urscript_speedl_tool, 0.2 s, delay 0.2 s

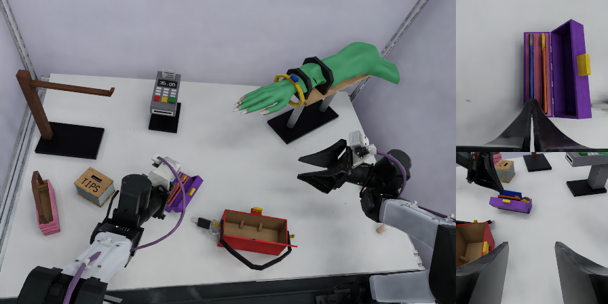R 318 653 456, -98 -3 20, 20 1 98, 50. L -20 787 420, 40 43 81, 90 0 -44, 2. Camera 859, 15 80 58, 98 -18 0

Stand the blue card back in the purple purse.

speedl(in_tool([0.000, 0.000, 0.000, 0.00, 0.00, 0.00]), a=5) # right
rq_move(110) # right
speedl(in_tool([-0.026, 0.001, 0.011, 0.00, 0.00, 0.00]), a=5) # left
rq_move(255) # left
